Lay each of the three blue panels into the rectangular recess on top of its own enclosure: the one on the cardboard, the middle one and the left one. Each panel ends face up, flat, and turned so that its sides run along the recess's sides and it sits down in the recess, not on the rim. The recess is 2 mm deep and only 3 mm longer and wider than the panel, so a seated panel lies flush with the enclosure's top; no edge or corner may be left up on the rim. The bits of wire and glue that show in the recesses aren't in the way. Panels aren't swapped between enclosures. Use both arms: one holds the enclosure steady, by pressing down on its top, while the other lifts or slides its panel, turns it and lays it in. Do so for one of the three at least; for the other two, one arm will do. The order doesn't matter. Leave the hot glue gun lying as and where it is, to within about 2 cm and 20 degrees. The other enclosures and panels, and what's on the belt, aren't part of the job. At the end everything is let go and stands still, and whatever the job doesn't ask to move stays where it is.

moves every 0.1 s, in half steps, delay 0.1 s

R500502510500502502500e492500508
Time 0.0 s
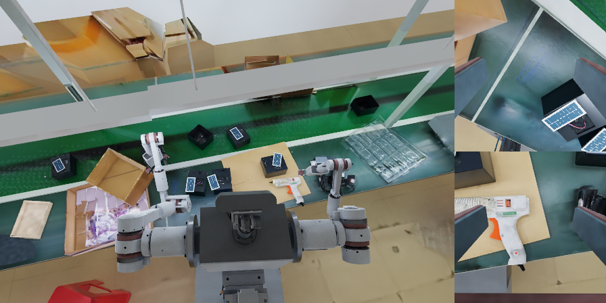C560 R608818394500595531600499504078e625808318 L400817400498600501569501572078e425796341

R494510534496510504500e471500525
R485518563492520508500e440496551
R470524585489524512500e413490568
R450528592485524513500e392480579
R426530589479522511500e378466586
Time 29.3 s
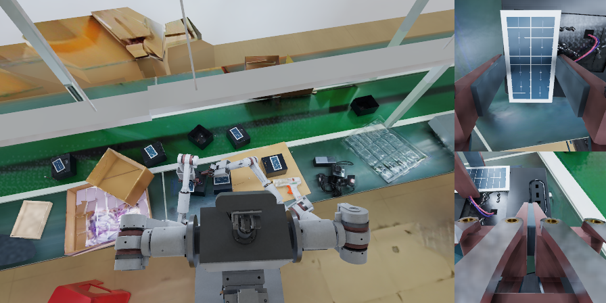C560 R458837404423563510513500599000e577803331 L441840387500600501600500495049e443806314

hold
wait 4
L500482500
L500464500
L502476502e479498519
L502494502e478502509
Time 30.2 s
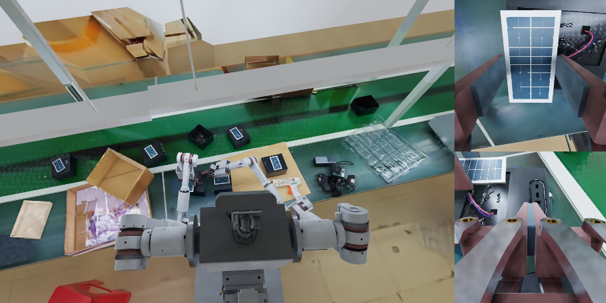C560 R458837404423563510513500599000e577803331 L441836387500600500600500495049e443806316

L496500500
hold
hold
L500500500500456500500
L500500500500414498500
L506500498498404498500e548486496
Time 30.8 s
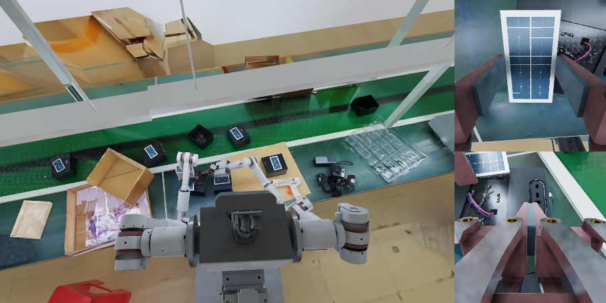C560 R458837404423563510513500599000e577803331 L440835387499600501598500518049e444806317

L504500498498404498500e522492499
L500500500500406500500
L502500500500404500500
L502500500500404498500e492504500
L500500500500404500500e488504499
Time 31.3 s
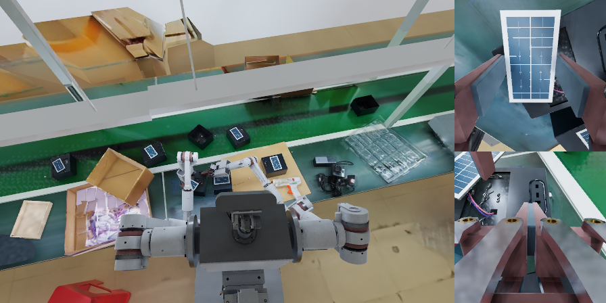C560 R458837404423563510513500599000e578803331 L441836387500600500543500590049e451803316

L498500500500448502500
L500500500500492500500
hold
hold
L516504509e504498502
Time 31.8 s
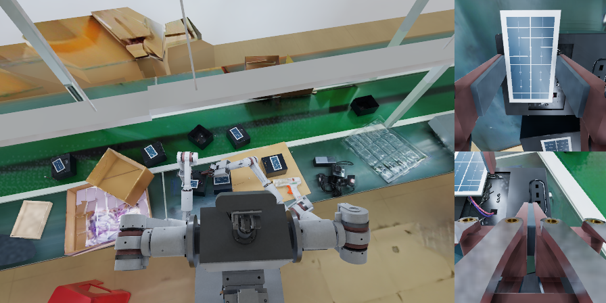C560 R458837404423563510513500599000e578803331 L441836387500600500512500599049e450804316

L547514526e508494510
L553516529e506494510
L527508513e504496506
L506502502
hold
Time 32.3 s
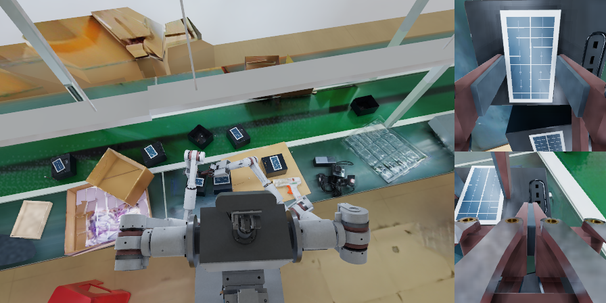C560 R458837404423563510513500599000e578803331 L448838391500600500512500599049e450803317

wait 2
L500502502
L500504502500498500500
L500504500e464512504
L500504500e450514508
L494506502
L500504502
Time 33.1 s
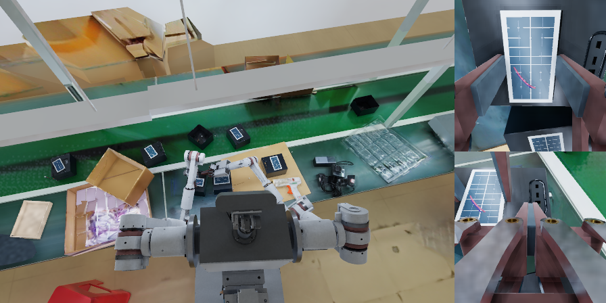C560 R458837404423563510513500599000e578803331 L449840391500600500511500599049e445805318

Le476506505
Le474506505
L496500502
hold
hold
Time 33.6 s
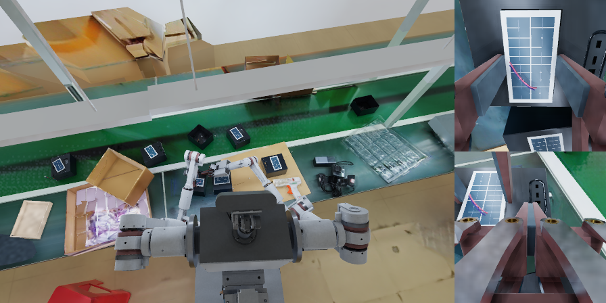C560 R458837404423563510513500599000e578803331 L449840391500600500511500599049e442805318

hold
hold
L498500500500498500529
L500500500500498500529
L500500500500500500521e461506510
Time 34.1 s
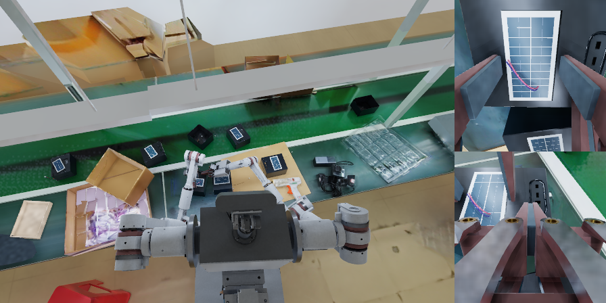C560 R458837404423563510513500599000e578803331 L449840391500600500511500599065e442805319

Le449508514
L492470502
L500442500
L504460502e477492529
L504488502e469500515
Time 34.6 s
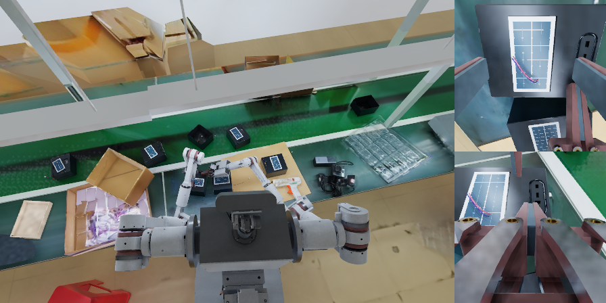C560 R458837404423563510513500599000e578803331 L449833392500600500511500599077e438805323

hold
hold
hold
R506470498500500500540 L500470498
R510442498500500500540 L500440498
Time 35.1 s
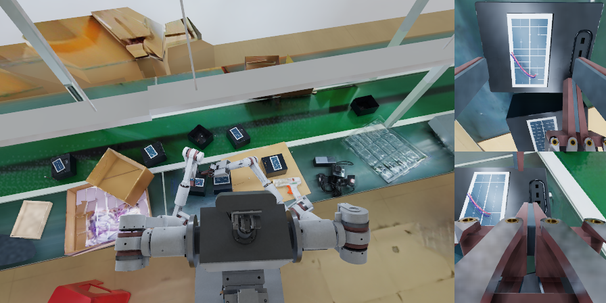C560 R459837403423564509512500599004e578803332 L449831391500600500510500599077e436804325

R530418499502500500540 L502424502
R550406496502500500540 L502418504e487470557
R534442500502500500537e529498519 L502450504e478482539
R508484502500500500525e515498513 L498486504
R500500500500500500510
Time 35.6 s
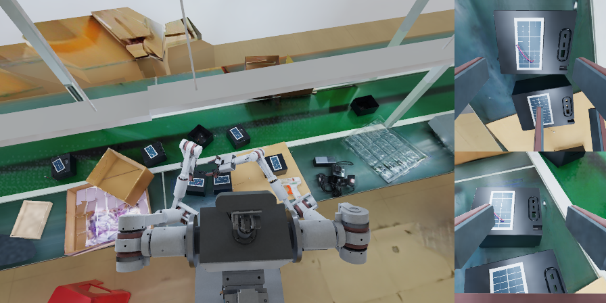C560 R466820403424564510512499599073e582803335 L449816392501600501511499599077e435799335

hold
hold
hold
hold
hold
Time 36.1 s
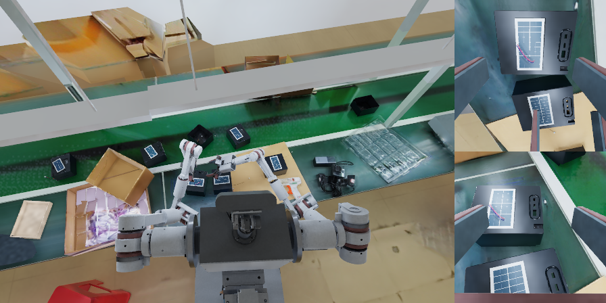C560 R466821402424564510512500599077e583803335 L449816392501600501510499599077e435799335

hold
hold
hold
hold
hold
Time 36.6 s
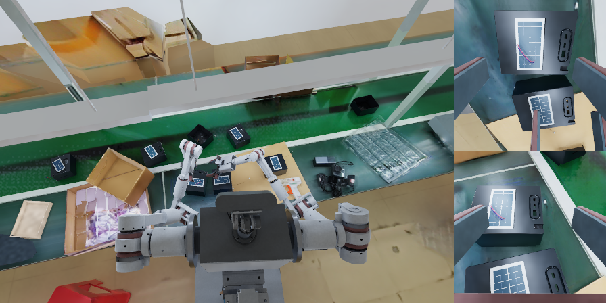C560 R466821402424564510512500599077e583803335 L449816392501600501510499599077e435799335

hold
hold
hold
hold
hold
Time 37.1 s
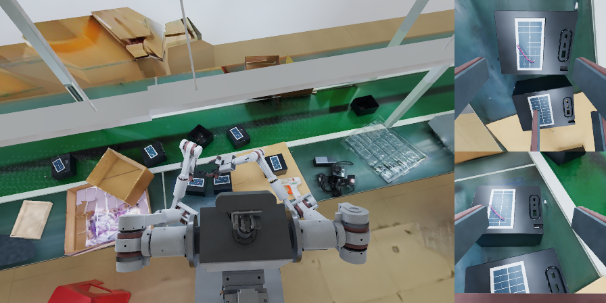C560 R466821403424564510512500599077e583803335 L449816392501600501510499599077e435799335

done
